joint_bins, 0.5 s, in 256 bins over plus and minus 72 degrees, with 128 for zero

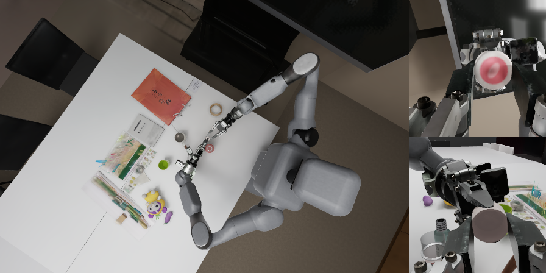R joints -120 -29 58 120 74 33 -5, 439 -8 257, 40 91 -10, 91 -38 14, 29. L joints -34 -47 101 -84 -136 32 67, 443 1 255, -11 -98 14, -17 16 97, 29. Camera 432 58 1218, 3 -7 -100, -90 -43 0

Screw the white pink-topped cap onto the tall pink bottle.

128 128 128 128 128 128 128 198 128 128 128 128 128 128 128 58
